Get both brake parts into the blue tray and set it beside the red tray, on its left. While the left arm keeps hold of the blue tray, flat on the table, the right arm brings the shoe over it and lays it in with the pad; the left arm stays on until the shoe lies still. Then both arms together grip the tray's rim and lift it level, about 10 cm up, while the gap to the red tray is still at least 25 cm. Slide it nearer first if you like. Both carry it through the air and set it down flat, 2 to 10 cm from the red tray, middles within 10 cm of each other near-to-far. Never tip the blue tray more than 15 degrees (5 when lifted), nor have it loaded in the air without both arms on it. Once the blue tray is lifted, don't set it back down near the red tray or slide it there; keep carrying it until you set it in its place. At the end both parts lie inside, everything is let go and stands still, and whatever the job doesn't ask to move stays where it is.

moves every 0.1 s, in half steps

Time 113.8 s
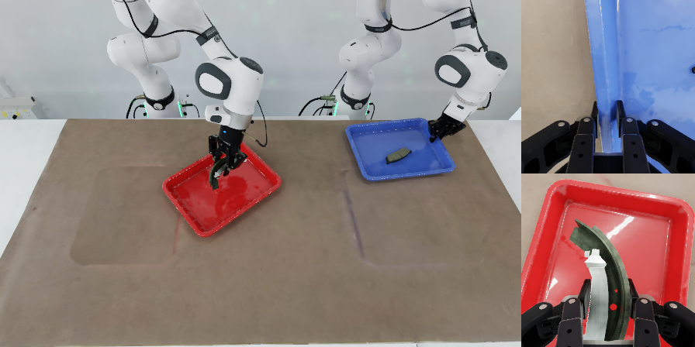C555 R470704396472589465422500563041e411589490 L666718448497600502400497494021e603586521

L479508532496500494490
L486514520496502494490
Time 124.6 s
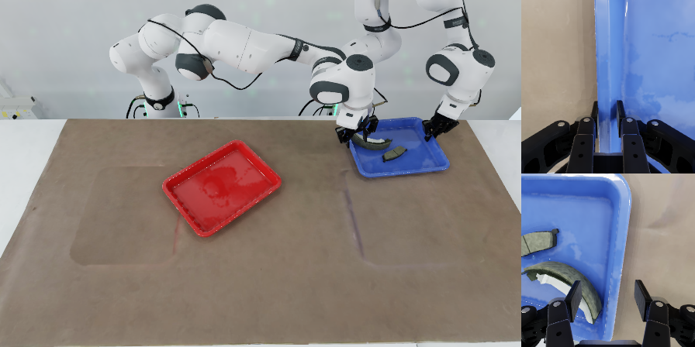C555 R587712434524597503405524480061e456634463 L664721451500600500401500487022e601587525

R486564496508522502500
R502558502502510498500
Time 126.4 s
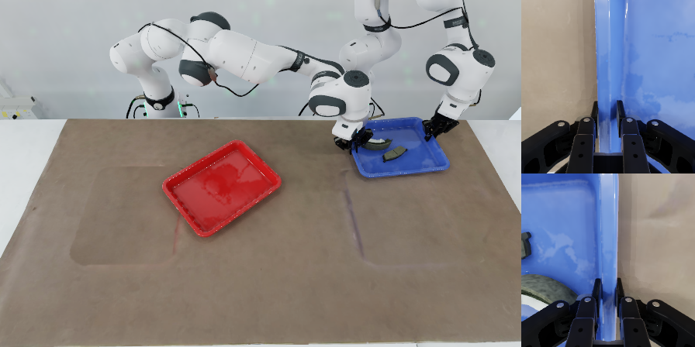C555 R588723435524597504404525487018e459639463 L664721451500600500401500486022e601587525

R496490486498500500482
R496490488498500500481
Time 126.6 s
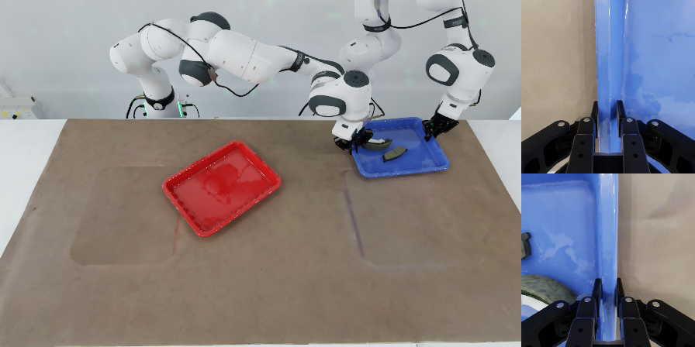C555 R589723435524597504404525488018e459639463 L664721451500600500401500486022e601587525

R496490488
R496490490
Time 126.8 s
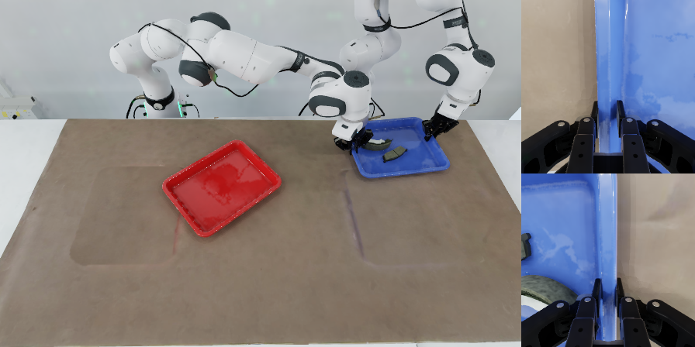C555 R588723435524597504404525488018e459639463 L664721451500600500401500485022e601586525

R496490492
R496492494
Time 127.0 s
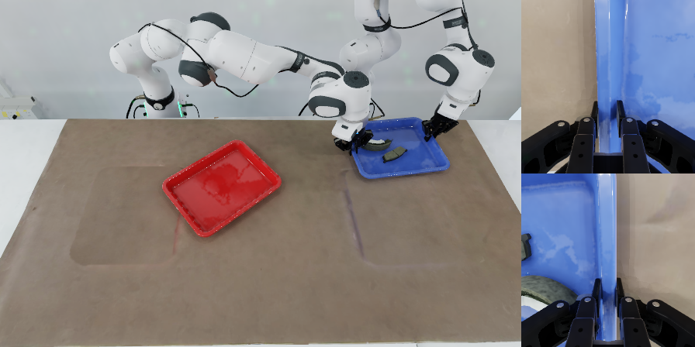C555 R588723434524597504404525488018e458639463 L664721451500600500401500485022e601586525

R498488496 L502494502
R498484498 L502490502
R498480498 L502486502
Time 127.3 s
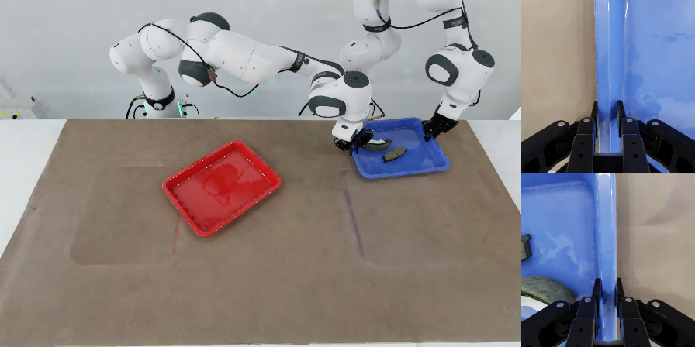C555 R588723434524597504404525488018e458639463 L663721451500600500401500485022e600587525

R498478500 L502482502
R498478500 L504480502
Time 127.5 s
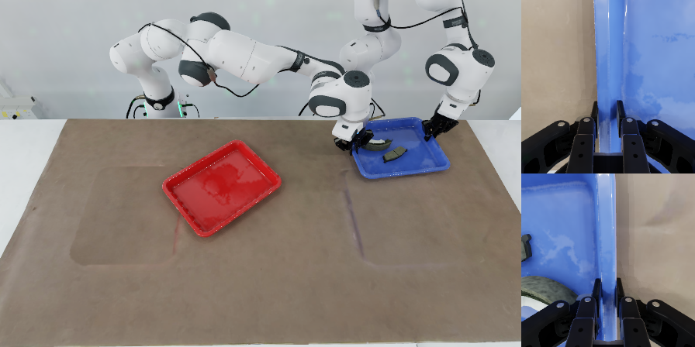C555 R588722434524597504404525488018e458639463 L663721451500600500401500485022e600587525

R498478502 L504480502
R498480502 L504484502
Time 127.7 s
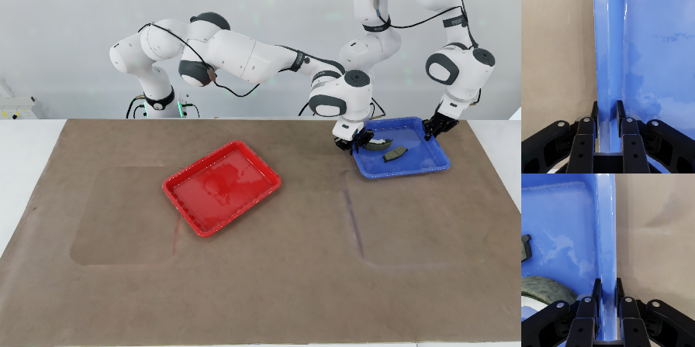C555 R588721433524597504404525488018e458639463 L663720451500600499401500485022e600587526

R498484504 L504486502
R498486504 L504488502
